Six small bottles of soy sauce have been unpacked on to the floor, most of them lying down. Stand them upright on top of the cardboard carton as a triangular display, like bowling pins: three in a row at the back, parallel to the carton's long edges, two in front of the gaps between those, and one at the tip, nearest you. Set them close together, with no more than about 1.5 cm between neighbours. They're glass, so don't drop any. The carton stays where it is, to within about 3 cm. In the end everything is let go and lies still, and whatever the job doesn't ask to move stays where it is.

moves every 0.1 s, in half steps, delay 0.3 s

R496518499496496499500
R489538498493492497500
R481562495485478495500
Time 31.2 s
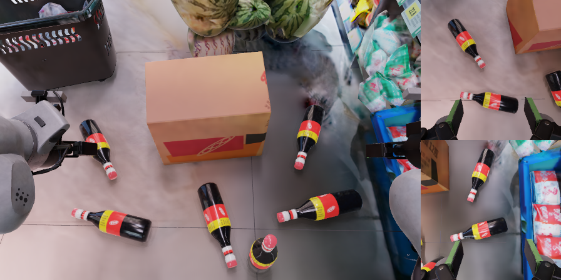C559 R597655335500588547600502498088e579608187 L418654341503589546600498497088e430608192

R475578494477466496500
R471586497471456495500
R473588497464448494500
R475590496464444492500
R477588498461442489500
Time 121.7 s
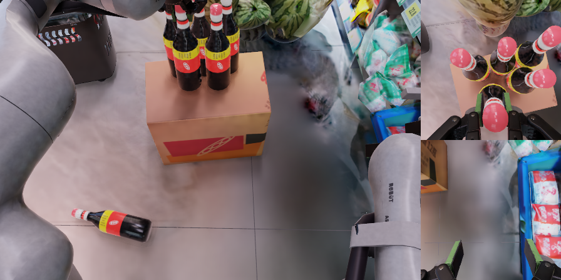C559 R598655336501589547600500498088e543609198 L483616410505588547599501488031e434583270

L498502488
L498504490
L496506491
L497508492
L499506494
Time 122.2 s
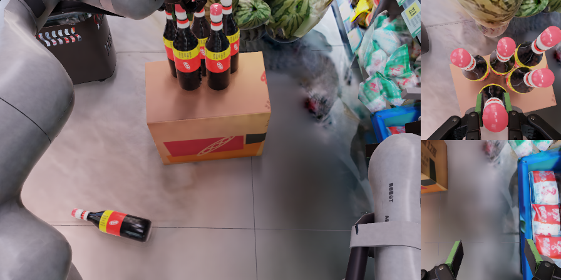C559 R598655336501589547600500498088e543609198 L483615409506588547599500487031e434583270

L499504496
hold
hold
hold
hold
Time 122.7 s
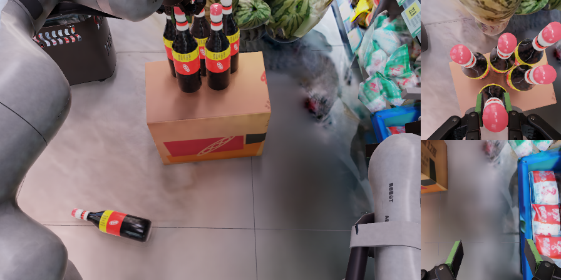C559 R598655336501589547600500498088e543609198 L483616408506589546599500487031e433583270

L504508511
L508518523
L508518523
L510522531
L511524539
L512524543
L510524545
L508522543
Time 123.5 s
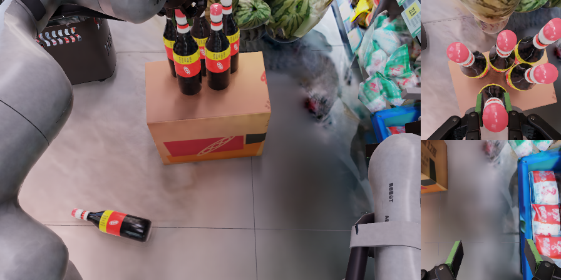C559 R598655336501589547600500498088e543609198 L484618408506589545599500487031e434583270

L507520541
L505518540
L505518540
L502514536
L500510535
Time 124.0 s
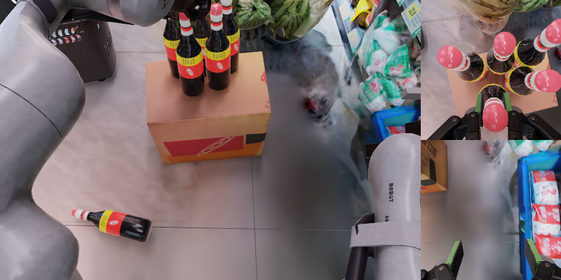C559 R598655336501589547600500498088e543609198 L485622411506589545599500487031e436584272

L500508533
L499504531
L499504531
L499504529
L499504527
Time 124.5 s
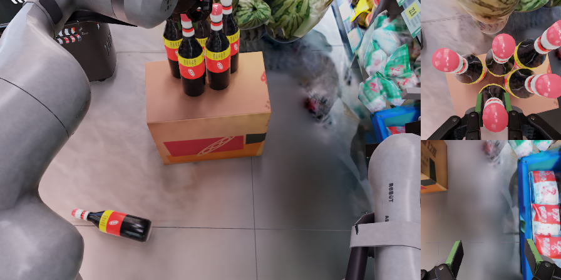C559 R598655336501589547600500498088e543609198 L486623412506589545599500487031e437584273

L498502521
L501498514
L501494506
L502494502
L500496500
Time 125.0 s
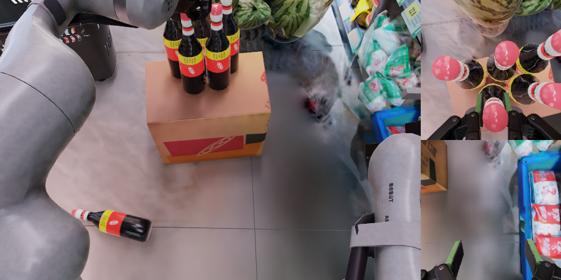C559 R598655336501589547600500498088e543609198 L485624415506588546599500487031e438585274

L500496498
L499498496
L497500496
L497502494
L497502494
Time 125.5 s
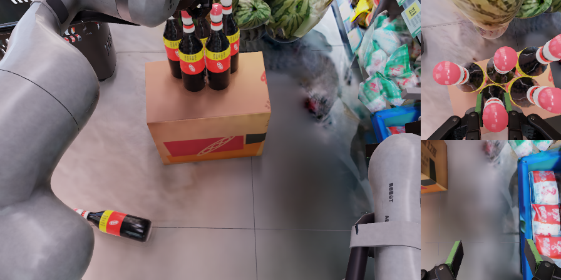C559 R598655336501589547600500498088e543609198 L486623416506588547599500487031e439585274

L497502494
L499502496
hold
hold
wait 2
L500498498500502500535
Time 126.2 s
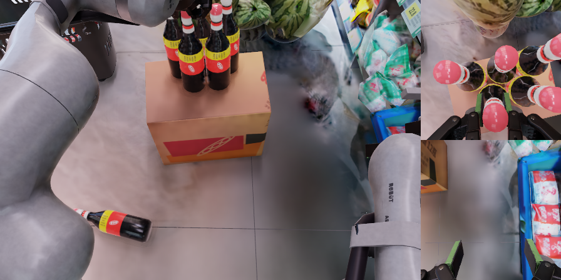C559 R598655336501589547600500498088e543609198 L486624416506588546599500487031e439585274

L500498498500502500535
L500498498500500500535
L499508496500500500525
L497528492496500501513
L496536491
L496532491
